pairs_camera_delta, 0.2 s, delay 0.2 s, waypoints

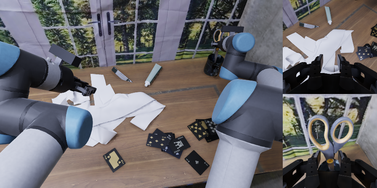R 424 -267 968, 9 -23 97, 99 9 -7, 37. L -181 -22 597, 34 15 93, 81 46 -37, 32. Camera 775, 0 -63 -78

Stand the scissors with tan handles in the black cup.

R: position x=+3 y=+23 z=+20 rotation rx=-0.1 ry=+0.0 rz=-0.2 grip=-37 | L: position x=-1 y=+0 z=+0 rotation rx=-0.1 ry=+0.1 rz=+0.1 grip=+1
